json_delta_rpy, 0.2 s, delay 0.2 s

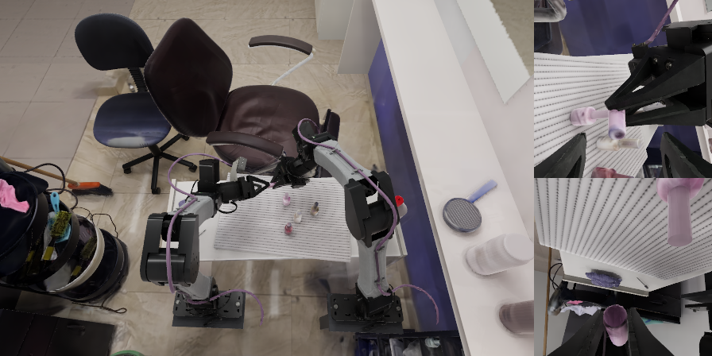R 357 39 122, -16 66 -73, -91 -38 -14, 14. L 339 81 140, 35 -86 -37, -25 -47 85, 51. Camera -82 35 974, 47 3 -88, 3 -100 -2

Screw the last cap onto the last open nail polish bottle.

{"right": {"grip": 0.00}, "left": {"position": {"x": 2.5, "y": -5.3, "z": -2.1}, "rotation": {"roll": 0.0, "pitch": -0.1, "yaw": -0.2}, "grip": 0.58}}
